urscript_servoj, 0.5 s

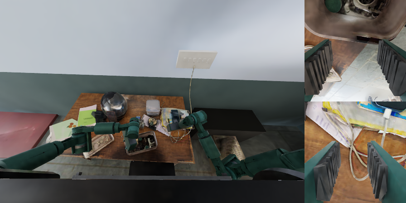R joints -91 100 80 -109 -13 94 9, 372 -174 158, 26 6 -96, 21 -98 0, 28. L joints 47 93 -14 -76 -49 109 -24, 258 191 139, -15 32 -93, -91 -42 0, 47. Torso joints 33. Base. Camera 61 -1 904, 61 0 -79, 0 -100 0
servoj([-1.5903, 1.7518, 1.3932, -1.9031, -0.2226, 1.6400, 0.1626]) # right
rq_move(167) # right
servoj([0.8240, 1.6239, -0.2528, -1.3186, -0.8509, 1.9059, -0.4112]) # left
rq_move(104) # left
set_torso([0.033])
set_base([0.000, 0.000, 0.0000])

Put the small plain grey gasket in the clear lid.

rq_move(169) # right
servoj([0.8459, 1.7360, -0.1575, -1.0004, -0.8361, 1.7040, -0.3357]) # left
set_base([0.000, 0.000, -0.0004])
